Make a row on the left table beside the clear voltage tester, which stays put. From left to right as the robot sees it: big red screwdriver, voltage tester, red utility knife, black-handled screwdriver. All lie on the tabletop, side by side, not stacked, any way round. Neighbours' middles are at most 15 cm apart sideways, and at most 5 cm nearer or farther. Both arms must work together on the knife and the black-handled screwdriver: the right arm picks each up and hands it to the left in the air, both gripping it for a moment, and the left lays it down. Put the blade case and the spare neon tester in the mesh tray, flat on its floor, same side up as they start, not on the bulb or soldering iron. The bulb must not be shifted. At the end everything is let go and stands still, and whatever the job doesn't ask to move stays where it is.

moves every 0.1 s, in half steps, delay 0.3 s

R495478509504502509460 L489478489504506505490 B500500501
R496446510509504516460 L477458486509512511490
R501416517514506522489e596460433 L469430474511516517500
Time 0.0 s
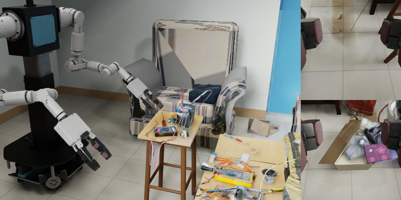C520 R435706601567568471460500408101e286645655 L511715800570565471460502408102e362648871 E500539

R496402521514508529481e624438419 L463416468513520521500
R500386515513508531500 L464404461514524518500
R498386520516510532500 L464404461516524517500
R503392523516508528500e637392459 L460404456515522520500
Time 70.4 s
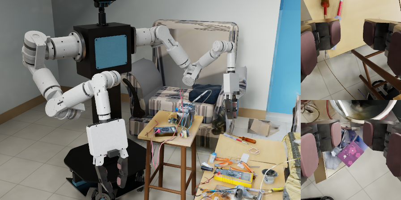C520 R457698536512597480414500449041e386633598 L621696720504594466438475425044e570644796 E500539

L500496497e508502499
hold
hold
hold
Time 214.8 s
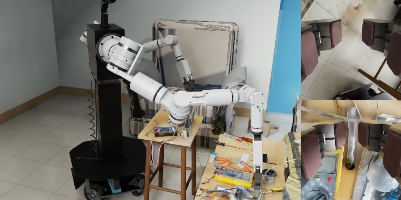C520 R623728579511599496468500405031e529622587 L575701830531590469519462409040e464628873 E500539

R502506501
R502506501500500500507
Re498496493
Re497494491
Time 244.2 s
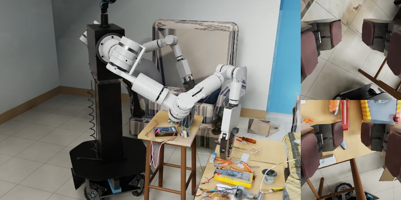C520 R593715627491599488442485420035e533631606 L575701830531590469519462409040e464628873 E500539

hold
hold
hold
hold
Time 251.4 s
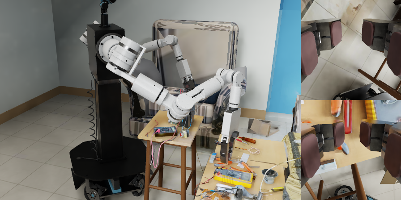C520 R594721627491599487443484420027e533633607 L575701830531590469519462409040e464628873 E500539

R501510498e495512509
R499510502
R500508500
R500508500
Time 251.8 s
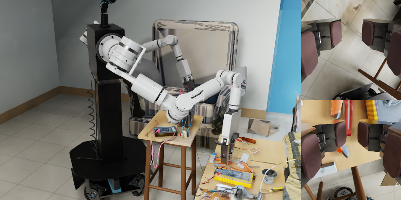C520 R594723627491599487443484420031e532634608 L575701830531590469519462409040e464628873 E500539

R500508500
R498508499500500500506
R500506500
R500504500
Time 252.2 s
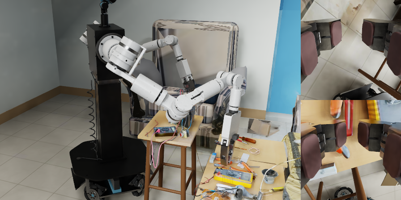C520 R594725627491599487443484420035e532634609 L575701830531590469519462409040e464628873 E500539

R500504500500500500507
R500506500
R500506500
R500506500500500500508
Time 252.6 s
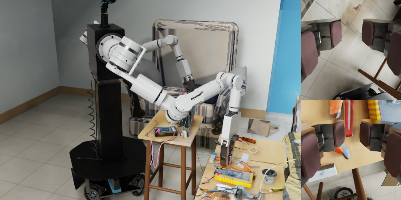C520 R594725627491599487443484420032e532635609 L575701830531590469519462409040e464628873 E500539

R501506498
R500506500
R500506500500500500506
R500506500
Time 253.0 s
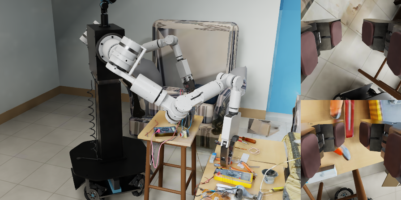C520 R594727627491599487442484420026e531635609 L575701830531590469519462409040e464628873 E500539

R500504500
R500502500500498500506
hold
hold
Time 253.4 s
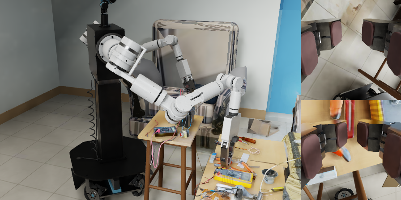C520 R594727627491599487442484420034e531635609 L575701830531590469519462409040e464628873 E500539

R500502500500500500505
hold
hold
hold
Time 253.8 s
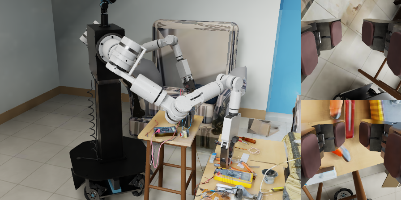C520 R594728627491599487443484419035e531635609 L575701830531590469519462409040e464628873 E500539

hold
hold
hold
hold
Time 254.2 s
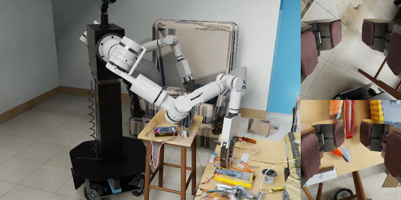C520 R594728627491599487443484419028e531635609 L575701830531590469519462409040e464628873 E500539

hold
hold
hold
hold
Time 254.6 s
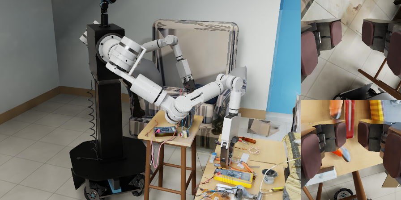C520 R594728627491599487443484419031e531635609 L575701830531590469519462409040e464628873 E500539

hold
R500500500500500500506
hold
hold
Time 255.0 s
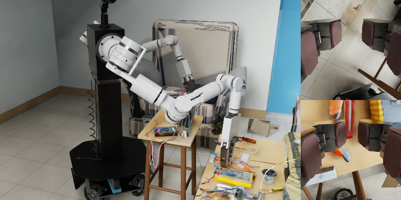C520 R594728627491599487443484419036e531635609 L575701830531590469519462409040e464628873 E500539

R500500500500500500507
hold
Re499506508
R500502500500500500508e497506508
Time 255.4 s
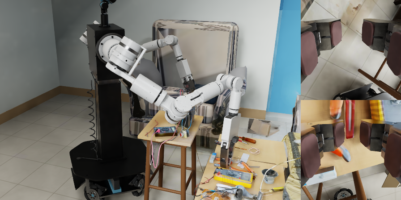C520 R594728627491599487443484419032e531636609 L575701830531590469519462409040e464628873 E500539

hold
hold
R501500498500500500507
hold
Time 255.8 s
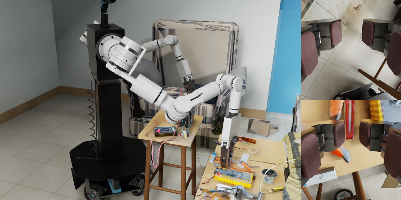C520 R595728627491599487443484419025e531636609 L575701830531590469519462409040e464628873 E500539

hold
R500500500500500500506
hold
hold
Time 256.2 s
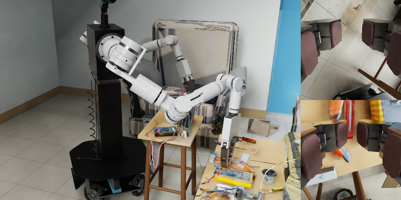C520 R595728627491599487443484419035e531636609 L575701830531590469519462409040e464628873 E500539

R500502500500500500505
hold
hold
R500500500500500500505
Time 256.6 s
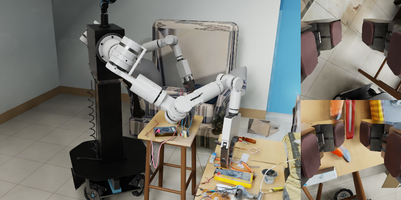C520 R595728627491599487443484419034e531636609 L575701830531590469519462409040e464628873 E500539

hold
hold
hold
hold
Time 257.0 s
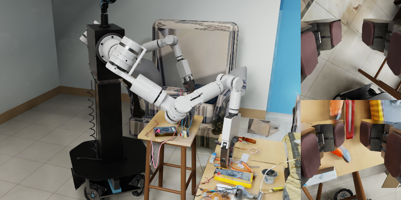C520 R595728627491599487443484419027e531636609 L575701830531590469519462409040e464628873 E500539

hold
hold
hold
hold
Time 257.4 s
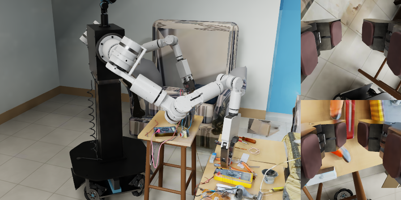C520 R595728627491599487443484419031e531636609 L575701830531590469519462409040e464628873 E500539

hold
R500500500500500500505
hold
hold
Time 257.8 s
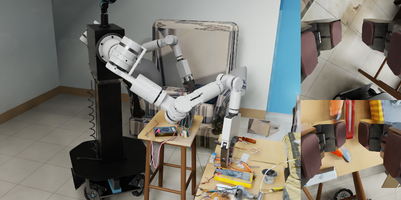C520 R595728627491599487443484419035e531636609 L575701830531590469519462409040e464628873 E500539

R500502500500500500507
hold
hold
R500500500500500500508
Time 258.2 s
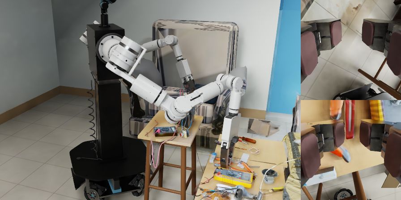C520 R595728627491599487443484419032e531636609 L575701830531590469519462409040e464628873 E500539

hold
hold
R500500500500500500507
hold
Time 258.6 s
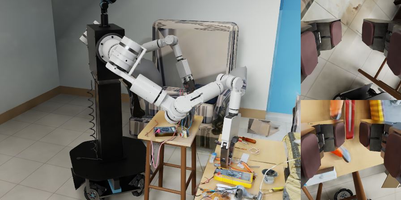C520 R595728627491599487443484419026e531636609 L575701830531590469519462409040e464628873 E500539

hold
R500502500500500500505
hold
hold
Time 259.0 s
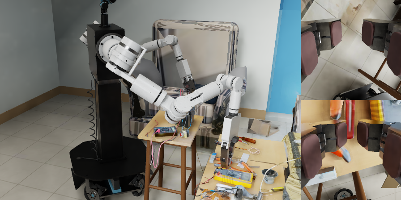C520 R595728627491599487443484419035e531636609 L575701830531590469519462409040e464628873 E500539

R500500500500500500505
hold
hold
hold
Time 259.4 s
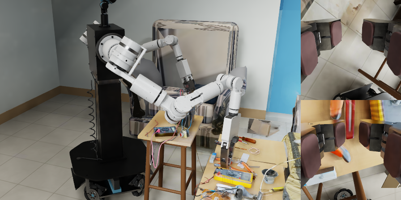C520 R595728627491599487443484419035e531636609 L575701830531590469519462409040e464628873 E500539

hold
hold
hold
R498502499500500500505
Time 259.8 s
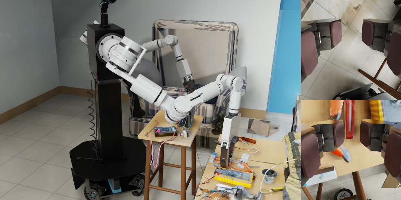C520 R595728627491599487443484419029e531636609 L575701830531590469519462409040e464628873 E500539

hold
hold
R500500500500500500507
hold
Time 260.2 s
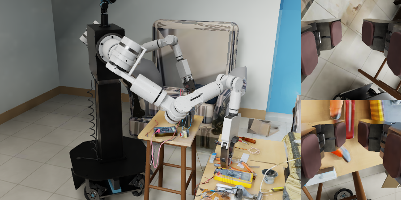C520 R594728627491599487443484419028e531636609 L575701830531590469519462409040e464628873 E500539

hold
R500502500500500500507
hold
R499502502
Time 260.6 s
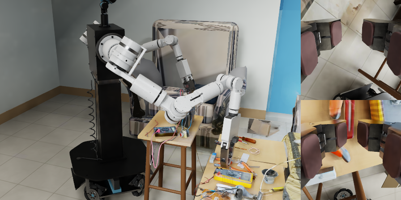C520 R594728627491599487443484419036e531636609 L575701830531590469519462409040e464628873 E500539

R499504502502500501508
R500504500
R500504500
R497504501500502500506
